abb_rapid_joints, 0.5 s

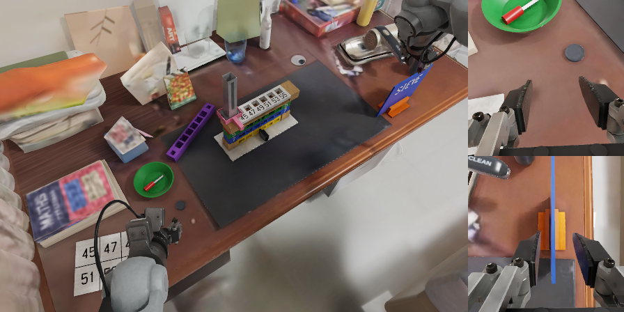R joints -106 -73 39 66 -141 6 70, 602 -448 195, 6 -50 -87, -99 -12 0, 35. L joints 92 24 -39 -106 -105 22 1, 548 359 53, 59 -21 -78, -34 -94 0, 46. Camera 231 308 814, 47 -22 -86, -44 -90 -1
T_ROB_R: MoveAbsJ [-105.5,-73.4,39.5,66.1,-141.2,6.2,70.1], vmax, fine, tool0;
T_ROB_R: g_MoveTo 34.5;
T_ROB_L: MoveAbsJ [91.8,23.7,-38.8,-105.6,-104.7,21.7,0.6], vmax, fine, tool0;
T_ROB_L: g_MoveTo 45.8;

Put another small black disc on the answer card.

T_ROB_L: MoveAbsJ [97.5,28.5,-43.2,-106.3,-109.6,19.1,-2.7], vmax, fine, tool0;
T_ROB_L: g_MoveTo 46.5;
